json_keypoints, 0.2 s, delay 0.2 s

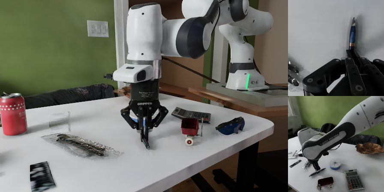R 643 429 14, 0 -7 -100, -100 6 0, 9. Camera 769 948 239, -23 -95 -20, -97 24 0
{"arm": {"points": [643.7, 437.7, 133.7, 657.8, 427.9, 14.0, 628.6, 429.7, 14.0]}}

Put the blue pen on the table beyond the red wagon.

{"arm": {"points": [643.5, 438.5, 134.8, 675.3, 428.4, 15.0, 610.1, 432.9, 15.1]}}
